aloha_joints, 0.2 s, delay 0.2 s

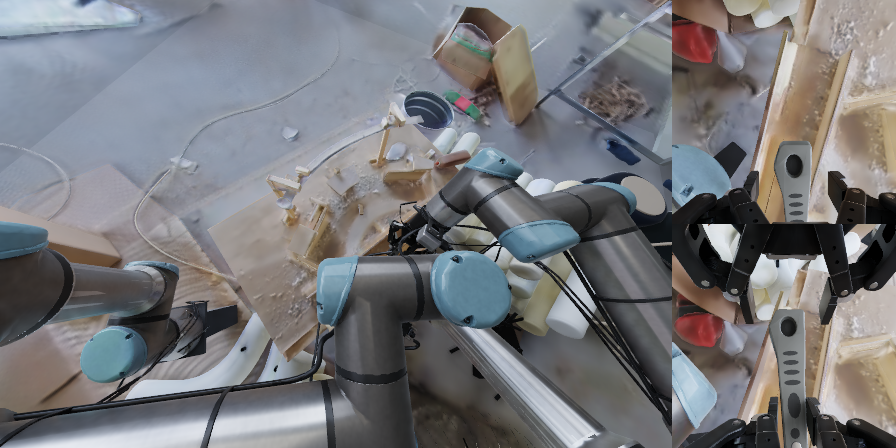R joints 95 -129 129 -72 -68 49, 119 -231 239, -32 34 -88, 73 68 0, 28. L joints -8 -72 80 -100 -87 -51, 56 -171 269, 4 -6 -100, 73 68 -1, 66. Camera 74 -3 765, 29 -13 -95, -17 -98 9
[-0.142, -1.259, 1.389, -1.751, -1.522, -0.886, 0.75, 1.659, -2.251, 2.255, -1.255, -1.191, 0.854, 0.32]

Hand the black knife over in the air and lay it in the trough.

[-0.140, -1.253, 1.423, -1.789, -1.522, -0.878, 0.74, 1.659, -2.251, 2.255, -1.255, -1.191, 0.854, 0.00]
